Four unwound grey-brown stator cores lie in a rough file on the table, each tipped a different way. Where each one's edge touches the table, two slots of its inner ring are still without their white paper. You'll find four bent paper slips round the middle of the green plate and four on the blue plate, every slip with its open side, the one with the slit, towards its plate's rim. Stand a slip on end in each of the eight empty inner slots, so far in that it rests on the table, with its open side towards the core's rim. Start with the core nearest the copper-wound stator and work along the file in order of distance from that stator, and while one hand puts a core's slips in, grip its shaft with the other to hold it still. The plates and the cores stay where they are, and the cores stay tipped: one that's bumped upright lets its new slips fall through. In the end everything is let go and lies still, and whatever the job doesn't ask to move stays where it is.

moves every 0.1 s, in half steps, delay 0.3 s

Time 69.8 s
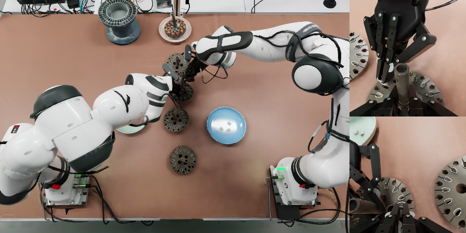C569 R513749394446581478503529596008e609624338 L513748383563571531558484420018e441622289

R498522494 L500504500
R498520494 L500504502
R498520496 L500504502
R498518496 L500504502
R498518498 L500504500
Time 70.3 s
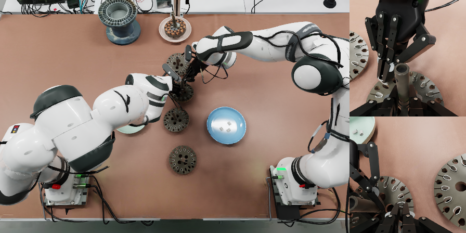C569 R513750394446581478504529596008e609624338 L513748383563571531558484420018e441622289

R498518498 L500504502
R498518498 L500504502
R498516498 L500504502
R498512500 L500504502
R496508504 L500504502
R496502504 L500504500
